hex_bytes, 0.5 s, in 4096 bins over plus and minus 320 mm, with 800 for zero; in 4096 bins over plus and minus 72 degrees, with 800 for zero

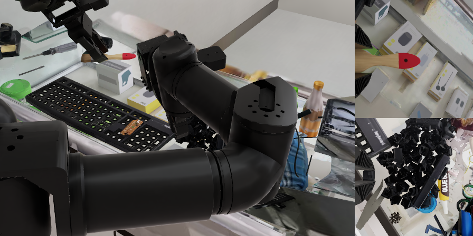R 4 600 769, 12 98 18, 38 12 -92, 16. L -232 620 1180, 44 87 23, 10 21 -97, 38. Camera 667, 0 59 81, 100 0 0

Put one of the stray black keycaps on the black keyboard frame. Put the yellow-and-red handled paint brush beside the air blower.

6CB6DD8C08027FD803FFF8827EA8FB8507F07A4FFF
